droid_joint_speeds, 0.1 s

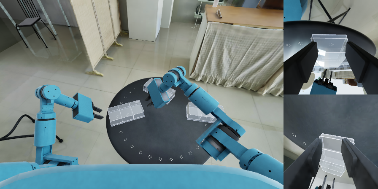R joints 147 -103 46 57 43 -83 -65, 568 -42 78, 13 43 -89, -91 -30 -28, 30. L joints -108 -101 96 -110 -24 111 -129, 487 236 76, 18 -55 -82, 94 33 -1, 42. Torso joints 212. Base. Head 0 50. Camera 64 -3 729, 66 0 -75, 0 -100 0

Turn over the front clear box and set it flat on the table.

[-0.08, 0.02, -0.39, -0.14, 0.22, 0.40, 0.03, 0.59, 0.12, 0.14, 0.25, 0.18, -0.06, -0.34, -0.12, 0.42, 0.000, 0.000, 0.000, 0.00, 0.00, 0.00]
